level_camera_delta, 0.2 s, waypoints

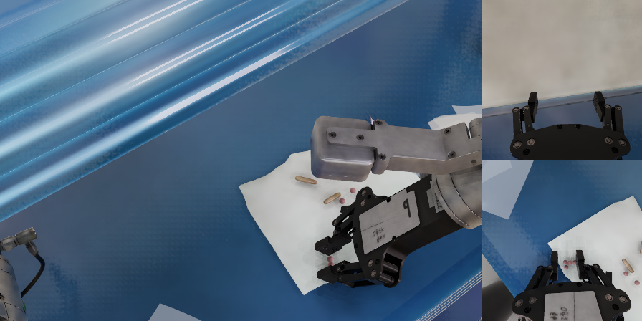R 87 535 278, -62 79 0, 1 1 100, 22. L -248 444 311, -44 26 86, 89 0 46, 70. Camera 563, 0 81 59, 100 0 0

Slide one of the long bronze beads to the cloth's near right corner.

R502500529502478500493
